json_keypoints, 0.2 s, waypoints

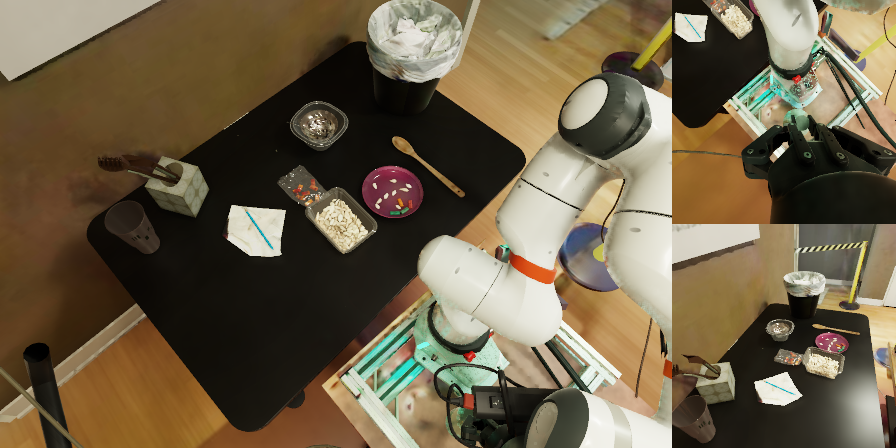R -155 124 319, 31 -30 -90, -69 -73 1, 27. Camera -17 362 1152, 35 -30 -89, -64 -77 0
{"arm": {"points": [-191.8, 159.9, 427.2, -139.0, 140.8, 318.6, -171.2, 106.8, 319.1]}}

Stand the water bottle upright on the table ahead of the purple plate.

{"arm": {"points": [-188.2, 164.8, 439.3, -137.5, 138.9, 332.5, -159.7, 115.5, 332.4]}}
